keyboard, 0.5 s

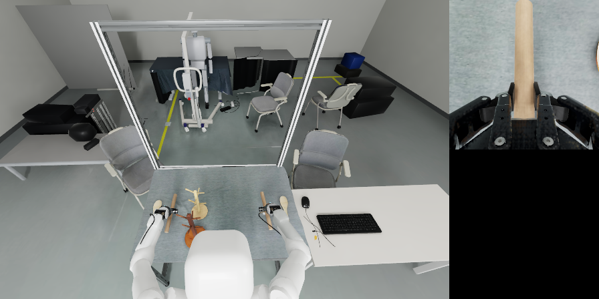R 288 1214 615, -4 88 48, 100 0 7, 27. L -382 1216 607, 2 84 54, -100 1 3, 27. Camera 1278, 0 71 71, 100 0 0

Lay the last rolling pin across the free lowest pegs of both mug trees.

R> a51 r22 s12 k1 e1 j8 x27 L> d21 r67 s21 k2 q1 l21 x27
